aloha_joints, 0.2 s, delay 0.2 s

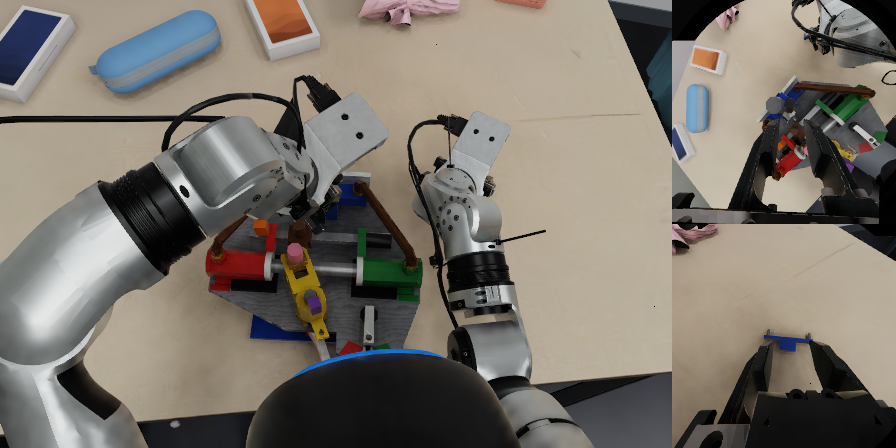R joints -56 -7 -14 33 33 44 -56, 428 -209 48, 57 -47 -67, -63 -78 1, 41. L joints -124 42 -85 11 -105 67 3, 337 3 212, 45 -28 -85, -82 -52 -26, 27. Camera 37 23 696, 46 -5 -89, -11 -99 0
[-2.159, 0.734, -1.492, 0.192, -1.836, 1.174, 0.059, 0.34, -0.970, -0.118, -0.238, 0.572, 0.584, 0.764, -0.976, 0.52]

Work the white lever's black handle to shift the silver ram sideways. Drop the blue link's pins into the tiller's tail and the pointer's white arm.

[-2.091, 0.703, -1.503, 0.210, -1.799, 1.103, 0.080, 0.35, -0.975, -0.114, -0.229, 0.701, 0.538, 0.639, -0.910, 0.52]
